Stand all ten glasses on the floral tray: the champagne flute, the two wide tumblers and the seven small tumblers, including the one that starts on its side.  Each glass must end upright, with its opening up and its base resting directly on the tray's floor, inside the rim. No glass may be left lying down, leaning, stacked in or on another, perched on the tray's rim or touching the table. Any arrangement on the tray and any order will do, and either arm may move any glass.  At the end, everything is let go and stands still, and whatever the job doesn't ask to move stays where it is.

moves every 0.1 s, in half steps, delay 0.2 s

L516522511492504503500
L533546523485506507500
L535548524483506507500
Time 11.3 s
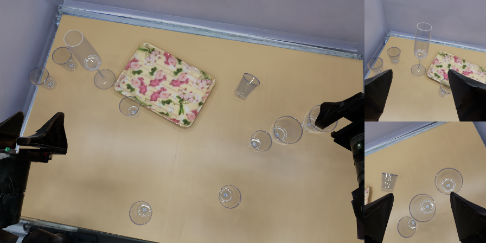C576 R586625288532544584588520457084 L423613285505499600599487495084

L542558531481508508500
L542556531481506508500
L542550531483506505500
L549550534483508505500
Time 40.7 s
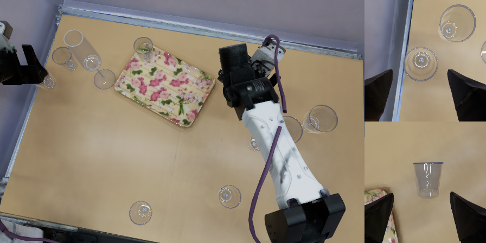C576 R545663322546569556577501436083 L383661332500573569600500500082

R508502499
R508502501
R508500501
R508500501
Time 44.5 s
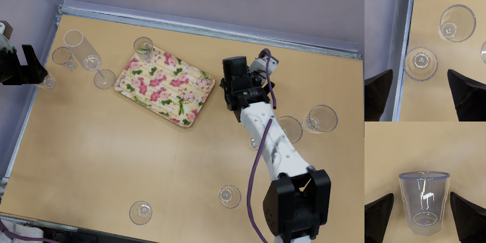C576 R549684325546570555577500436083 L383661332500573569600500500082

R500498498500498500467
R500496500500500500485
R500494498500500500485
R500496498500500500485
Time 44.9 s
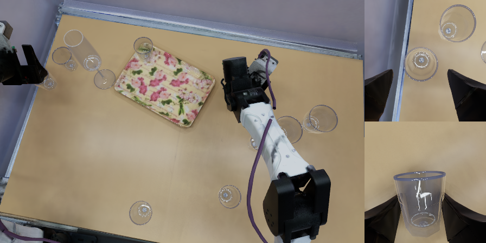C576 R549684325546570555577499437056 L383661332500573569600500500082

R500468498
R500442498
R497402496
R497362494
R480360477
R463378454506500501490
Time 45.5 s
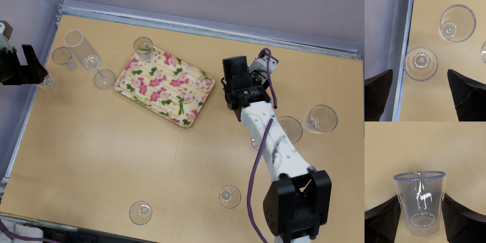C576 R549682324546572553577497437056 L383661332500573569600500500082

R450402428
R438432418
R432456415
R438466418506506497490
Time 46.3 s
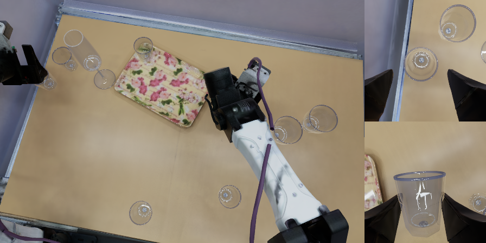C576 R537668307542574552580497440056 L383661332500573569600500500082

R466460447511508496490
R462460446511508496490
R465464443511510496490
R462472426509510494490
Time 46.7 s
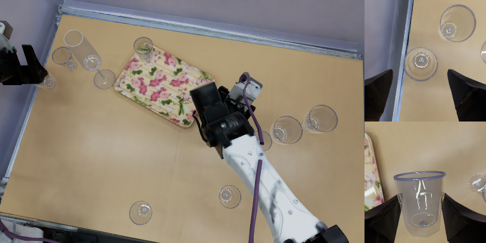C576 R529668298542574553580497440056 L383661332500573569600500500082

R473472440509508494490
R469470441511508494490
R471470440511510496490
R467474429511510494490
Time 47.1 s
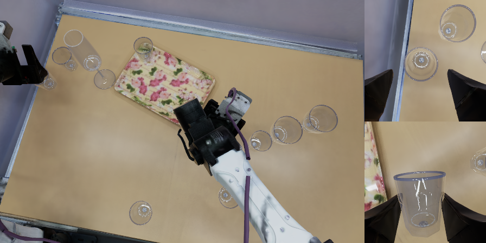C576 R522668288542574553579498439056 L383661332500573569600500500082

R475474443509508494490
R471474440509506494490
R473476440509508494490
R470480426509508492490
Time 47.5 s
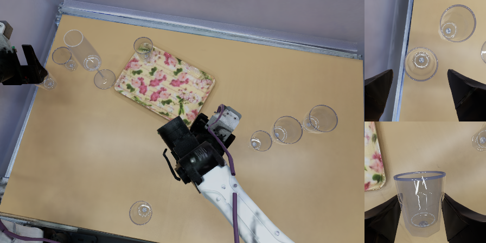C576 R516668279542574553579498439056 L383661332500573569600500500082

R477478441509508492490
R477482439509508492490
R481486440511508492490
R475492429511508492490
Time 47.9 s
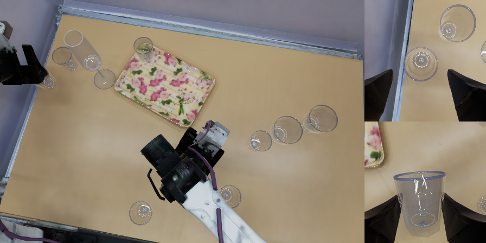C576 R509669271542574553579499439056 L383661332500573569600500500082

R481490442508506490490
R490506459509506492490
R507522480508508490490
R514536487508506490490
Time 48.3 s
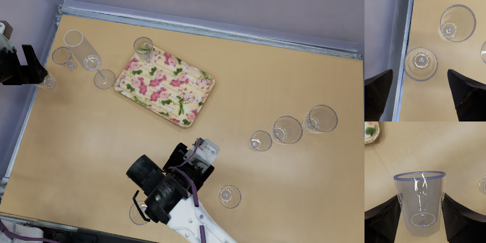C576 R502671261542574553579500438056 L383661332500573569600500500082

R506536491508504490490
R502526498508502490490
R496520503511502492490
R499518504511500492490
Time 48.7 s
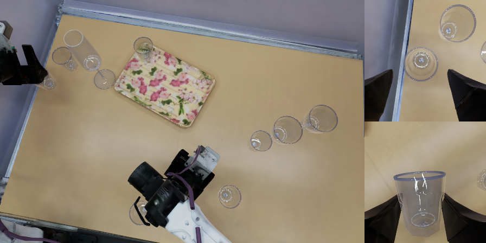C576 R504676258544574551577499436056 L383661332500573569600500500082

R503520504508500490490
R505520503508500490490
R505520505508500490490
R505518503508500490490
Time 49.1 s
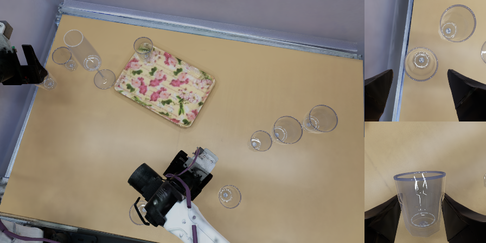C576 R503679258543574552576500436056 L383661332500573569600500500082

R505516503508500488490
R505512505508500488490
R507506503508500488490
R507502503508500488490
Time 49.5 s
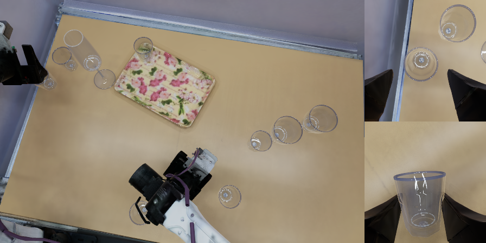C576 R503682258543574552576500435056 L383661332500573569600500500082

R507498503508500488490
R507498503508500488490
R506498501506500489490
R506498501506500491490
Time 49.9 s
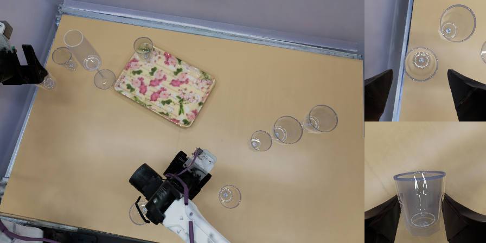C576 R503683258544574552576500435056 L383661332500573569600500500082

R506496501505500493490
R506492501
R506494499
R504496497
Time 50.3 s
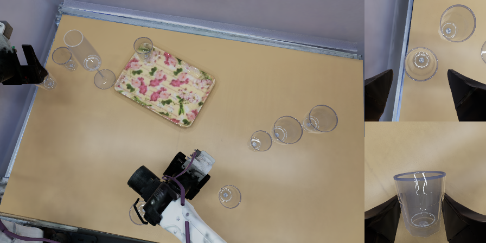C576 R503684259546570554576500435056 L383661332500573569600500500082

hold
hold
hold
hold
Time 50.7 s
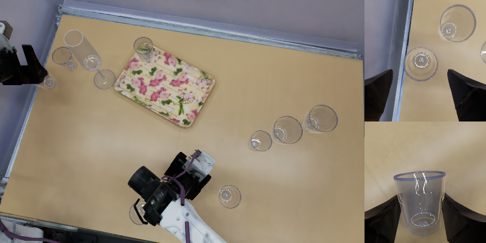C576 R504683258547569554576499435056 L383661332500573569600500500082

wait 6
R496498501498500502528
R498498500498500502528
R498498500498500502525
hold
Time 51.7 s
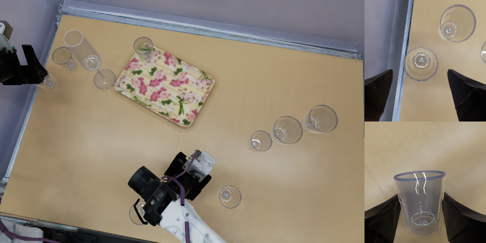C576 R504683258547569554576499435070 L383661332500573569600500500082

hold
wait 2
R498480498
R495460497
R493432493496500503500
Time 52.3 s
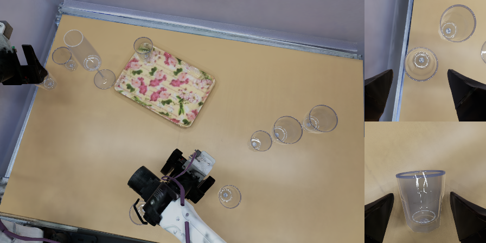C576 R504683258547569554576499435083 L383661332500573569600500500082

R491412485495500505500
R492426481482500513500
R498448476471500521500
R504474477460500528500
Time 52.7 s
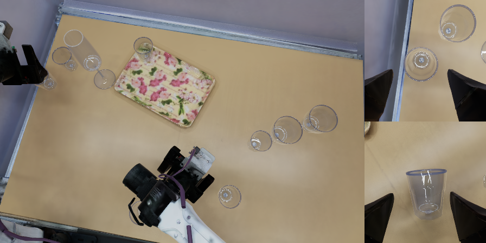C576 R502676259546570554576500435083 L383661332500573569600500500082

R506486479453498531500
R505486485451498533500
R497482484452496537500
R493480483452494537500
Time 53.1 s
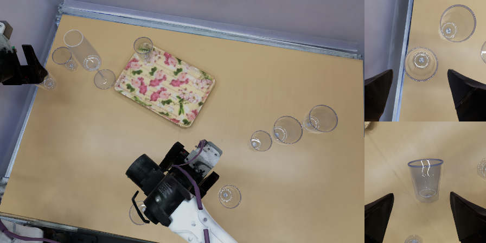C576 R501669257537582544576501435083 L383661332500573569600500500082

R493480483450494540500
R495480485450494540500
R497486486450494540500
R499498486448494538500
